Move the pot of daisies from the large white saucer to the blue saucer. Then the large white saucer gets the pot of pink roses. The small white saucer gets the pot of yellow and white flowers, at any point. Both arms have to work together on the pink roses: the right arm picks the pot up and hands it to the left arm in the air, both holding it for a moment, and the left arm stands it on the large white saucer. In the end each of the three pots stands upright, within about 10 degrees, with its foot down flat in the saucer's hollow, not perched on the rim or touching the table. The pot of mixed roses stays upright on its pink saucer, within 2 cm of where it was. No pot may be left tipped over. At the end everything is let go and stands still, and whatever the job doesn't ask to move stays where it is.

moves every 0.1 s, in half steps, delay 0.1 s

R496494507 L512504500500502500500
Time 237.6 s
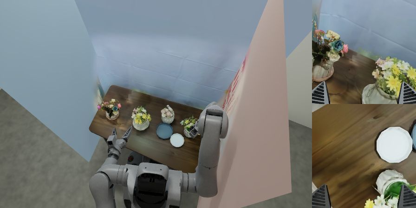C557 R575801375501600502440499580119e562648325 L446799392513536593595469498119e439758228

R491490511 L523506499502506501500
R488486514 L526508499503508504500e445494499
R487484515 L529508498501508503500e430494502
R486484517 L536508497501510503500
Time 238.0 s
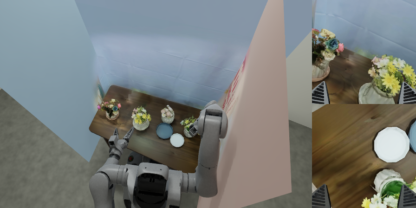C557 R573800377502600502440499580119e561648325 L449800392516535592595470495119e434758229

R488484516 L534508496502508501500
R488484516 L529510498502506501500
R489488512 L522508498501506503500e461498508
R489488512 L522506498501506503500e456500509
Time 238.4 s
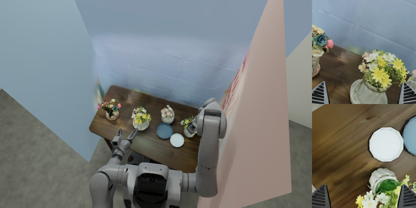C557 R572797379502600502440499580119e560648325 L455801392520534592595471490119e429758229

R487488515 L529504498503508502500
R486486517 L531506499503508502500
R487488515499500502500 L530506501501508503500
R486488517 L531504502502508501500
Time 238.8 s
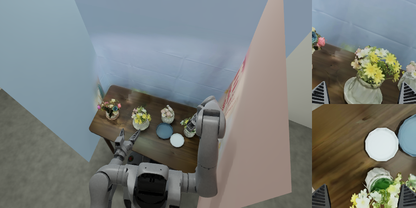C557 R569795382501600502440499580119e559648325 L461803392524534591595473485119e422758231

R484490516 L531506499503508502500
R485490514499502502500 L531506499503508502500
R490494510 L522504501
R488496509 L522504501502506501500
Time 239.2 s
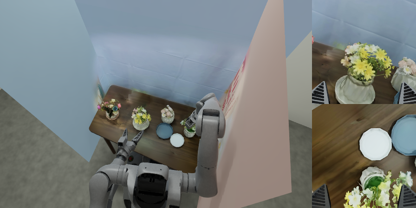C557 R567792386501600502441498581119e559649325 L467805391528533590594474480119e420760233

R484496512498500503500e489506512 L525504500503506504500
R485494514 L530504501503508504500
R490496513497502501500 L530506501502508501500
R489496512 L531506499502508501500
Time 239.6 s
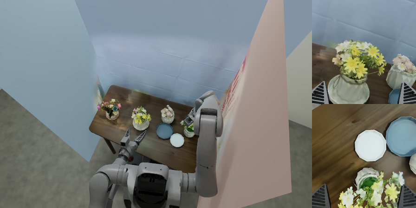C557 R565791389499600502442498581119e558649327 L472806391532533589594476475119e418762234

R486494513496502503500 L530508501503508502500
R485494514 L530506501503508502500
R489498512 L522502501
R485500510498502503500 L523502499502506501500
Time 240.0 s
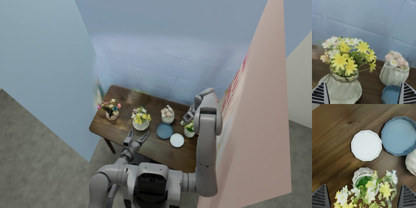C557 R563789392498600501443499582119e558650329 L477808391536532588593477470119e417764237

R483500513497504505500 L528506500501506503500
R482502515497504505500e492512518 L531508499503508504500
R482502515e489512519 L528510500503508502500
R489502512496502503500 L530506501502508501500
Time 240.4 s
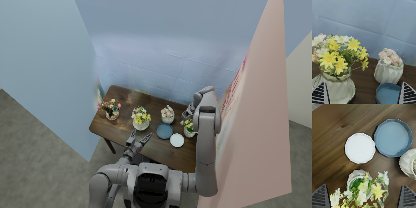C557 R560789395495600500446498584119e558652331 L482809391539532586592479466119e416767239

R487502515497504505500 L530504501502508501500
R485504514497504505500 L531506499503508504500
R488502509e492510514 L523506499503506504500
R487502511498502503500e489510515 L522504501502504501500
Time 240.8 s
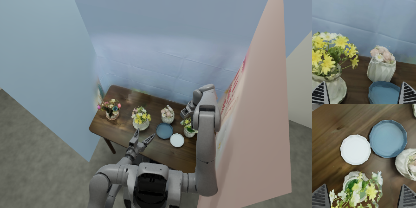C557 R557789399493600499448497585119e559654334 L488810390543531585590480461119e415769241

R490502513496504503500 L527506501502506501500
R489504515496504503500 L527506501503508502500
R488504516498504503500 L531508499503508502500
R487504515497504505500 L531506499502508501500
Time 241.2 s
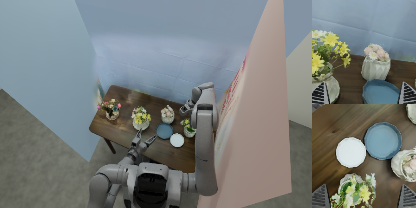C557 R555789402490600497450498587119e558656337 L493812390547530583588482457119e414772244

R487504515497504505500 L530504501501508503500
R486504517498504503500e495516518 L530508501503508504500
R489504512e488512516 L522506501
R492504509496502503500 L523504499502506501500
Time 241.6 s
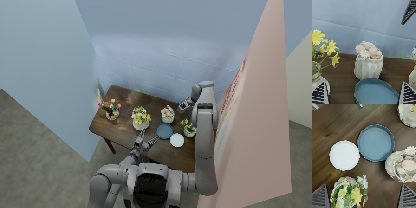C557 R552789405487599497453497588119e559658340 L499813390550530581586484453119e413775247

R489502512495504504500 L525504500502506501500
R488504516495504504500 L529508498501508503500
R486504517498504503500 L531510499503508504500
R486506517497504505500e493516517 L531510499503508502500
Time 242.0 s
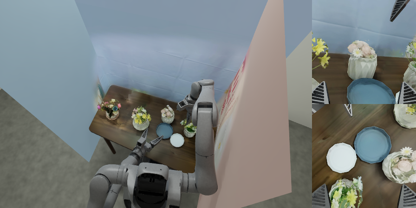C557 R550789408485599495455498589119e560661342 L504814390553530579584485449119e413777250

R485504514497504505500e492518518 L530506501502508501500
R487506511496504503500 L530504501502508501500
R491504511 L522506501501506503500
R490504513498502503500 L522508498503506504500
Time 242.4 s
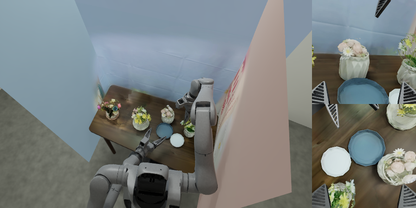C557 R548789412482598494458498591119e560664345 L510816390557530576582486444119e413780253

R485504514497504505500 L526508499503506502500
R484506516497506505500 L531506499502506501500
R487506515495504504500e495520518 L530504501502508501500
R487504515495504504500e493520517 L528508500503508504500
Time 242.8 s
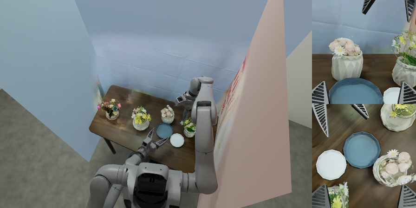C557 R545789415479597493461498592119e562667347 L515817389560529574580488441119e413782256

R486508513496502503500 L530510501503508504500
R488506514498504503500 L530510501501508503500
R491504511 L521506500501506503500
R490506510498502503500 L521506500502506501500
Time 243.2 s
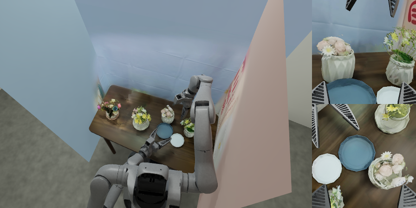C557 R543790418476597492463498593119e562670350 L521819389563530572577490437119e414785261

R488510514497504505500 L527508497502506501500
R488514514497504505500 L531506499503508502500
R488514514496504503500e497524517 L529506502503508502500
R488514514496504503500e496524516 L529506502503508504500
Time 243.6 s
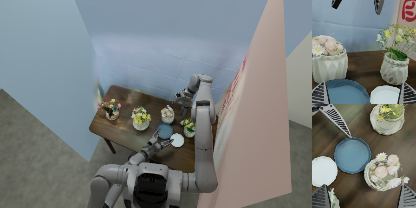C557 R540791421473596492465498594119e563674353 L526821388566530569574491433119e414787264

R492516514496504503500 L530506501503508504500
R492514514498504503500 L528508500502506501500
R492512509 L521508500502504501500
R492512507498502503500 L522504501503506502500
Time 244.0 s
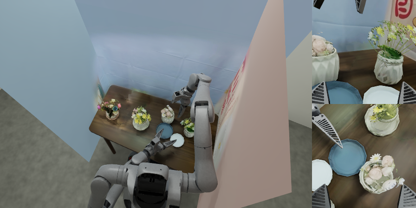C557 R539793424471595491468499595119e564678355 L531822388569530566571493430119e415790268

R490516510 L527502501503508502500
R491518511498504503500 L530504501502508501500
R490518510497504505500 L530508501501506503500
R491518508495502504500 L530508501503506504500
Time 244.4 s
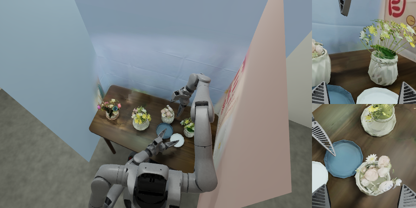C557 R537795427469595491469499595119e565682357 L537823388572530563567495426119e416792272

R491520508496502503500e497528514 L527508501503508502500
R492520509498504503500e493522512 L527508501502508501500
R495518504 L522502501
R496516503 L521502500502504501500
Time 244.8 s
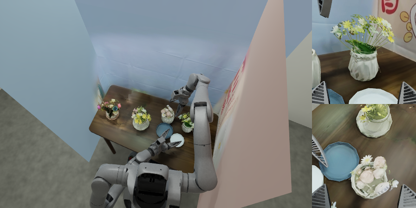C557 R536798429466594491472499596119e565686360 L542825388574530560564496423119e417794277

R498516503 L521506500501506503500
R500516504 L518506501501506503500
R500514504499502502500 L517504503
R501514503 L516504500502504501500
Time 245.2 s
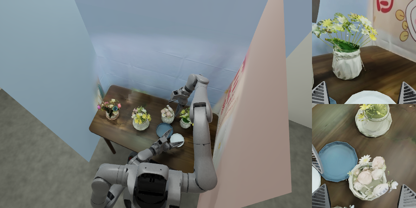C557 R535801430466594491471499596119e565689361 L546826388576531557561498421119e419795280

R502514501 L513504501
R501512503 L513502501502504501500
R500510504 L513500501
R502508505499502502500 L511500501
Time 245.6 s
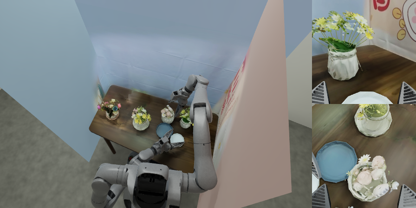C557 R535803431466593490471499596119e566691361 L548827387577531556559498419119e419796282

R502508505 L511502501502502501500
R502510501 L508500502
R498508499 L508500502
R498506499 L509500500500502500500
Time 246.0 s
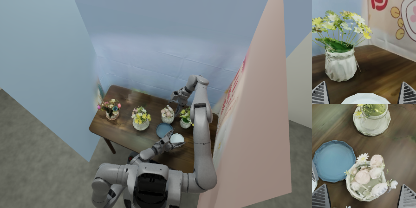C557 R535804432465593490472499596119e567693362 L550827387577531555558499419119e420796283

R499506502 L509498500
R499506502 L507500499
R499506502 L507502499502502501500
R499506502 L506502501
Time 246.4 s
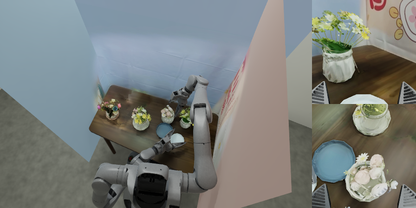C557 R535805432465593490472499596119e567694362 L551827387578531555558499418119e421797284

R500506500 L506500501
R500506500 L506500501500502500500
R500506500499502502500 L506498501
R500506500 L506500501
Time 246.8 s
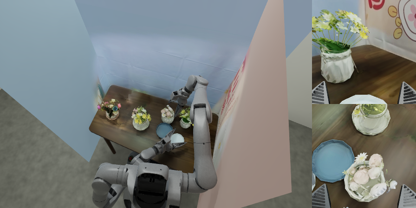C557 R534806432465593491472499596119e567695362 L552828388578531554557500418119e421797285

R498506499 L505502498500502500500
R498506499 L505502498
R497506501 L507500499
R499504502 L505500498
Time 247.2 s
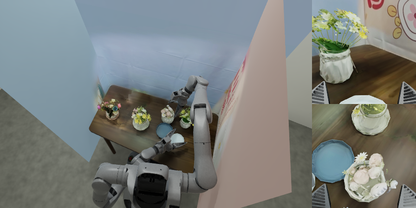C557 R535806432464593490473499596119e567695363 L553828387579531553556500417119e421797286

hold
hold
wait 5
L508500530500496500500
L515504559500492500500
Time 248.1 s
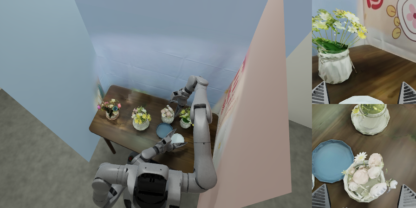C557 R534807433464593490473499596119e567696363 L554828387579531553556500417119e422797286

L518504570500490500500
L520504571499490502495
L519504573499488502495
L517502572500488500500
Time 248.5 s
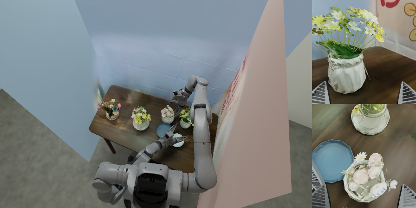C557 R534807433464593490473500596119e567696363 L557829402574531559562500422115e430800294

L523504568500490500500
L528504569500492500500
L524500548
L524498534
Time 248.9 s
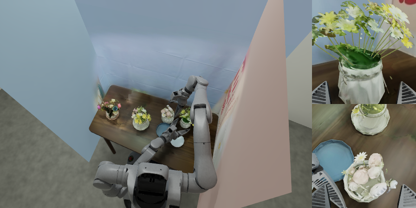C557 R534807433464593490473500596119e567696363 L562831415570532564567500426114e439801302

L531502531
L523498520
L509496508501500498495
L502498501500500500495
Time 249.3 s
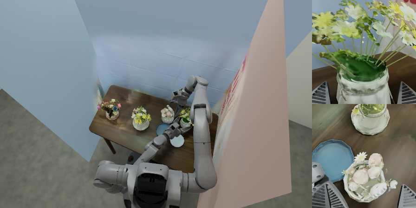C557 R534807433464593490473500596119e567696363 L566831420570531564567501426112e443801307

L500500500500500500491
L500500500500500500491
L500500500500500500491
L500500500500500500491
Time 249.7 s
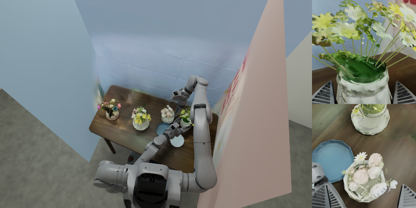C557 R534807433464593490473500596119e567696363 L566831420570531564567501426098e443801307

L500500500500500500491
L500500500500500500491
L500500500500500500491
L500500500500500500491
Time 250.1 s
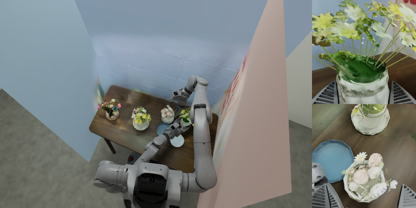C557 R534807433464593490473500596119e567696363 L566831420570531564567501426087e443801307

L500500500500500500495
L500500500500500500495
L502484497500500500495
L505468496500500500506
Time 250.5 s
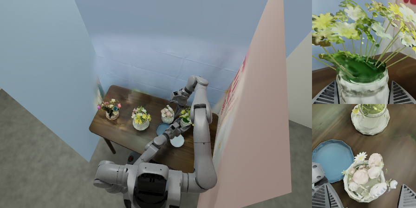C557 R534807433464593490473500596119e567696363 L566830420570531564567501426086e443801307

L510458490
L518458485
L510476490
L502494497
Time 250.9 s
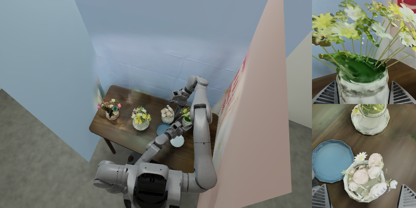C557 R534807433464593490473500596119e567696363 L569823418570531564567501426086e445801307

hold
hold
hold
hold
hold
